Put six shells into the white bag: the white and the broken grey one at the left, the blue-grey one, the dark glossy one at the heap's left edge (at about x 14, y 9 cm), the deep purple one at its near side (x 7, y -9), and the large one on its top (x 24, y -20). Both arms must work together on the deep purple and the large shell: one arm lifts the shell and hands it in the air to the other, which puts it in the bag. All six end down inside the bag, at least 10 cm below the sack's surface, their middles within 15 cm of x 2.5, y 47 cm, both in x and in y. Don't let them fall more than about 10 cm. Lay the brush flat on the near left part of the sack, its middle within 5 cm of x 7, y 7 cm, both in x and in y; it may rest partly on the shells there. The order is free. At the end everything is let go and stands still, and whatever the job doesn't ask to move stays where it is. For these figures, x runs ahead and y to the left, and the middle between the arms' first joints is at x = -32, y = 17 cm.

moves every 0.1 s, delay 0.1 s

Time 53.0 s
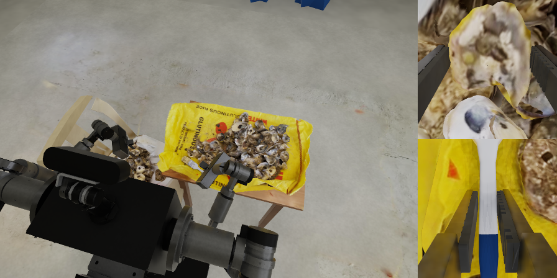C558 R493760366470589533560490579014e501731286 L394797412525597507527500404049e341733346

R500500500500500500509 L500500500500500500514
hold
hold
hold
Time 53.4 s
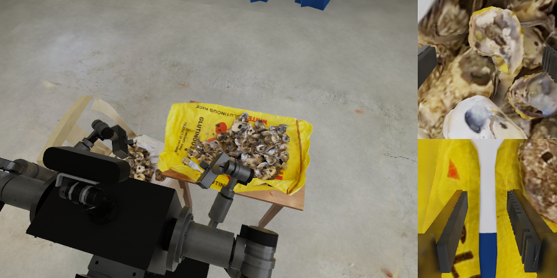C558 R493760366470589533560490579025e501731286 L394797412525597507527500404064e341733346

hold
hold
hold
R500497499 L501494500500501500500
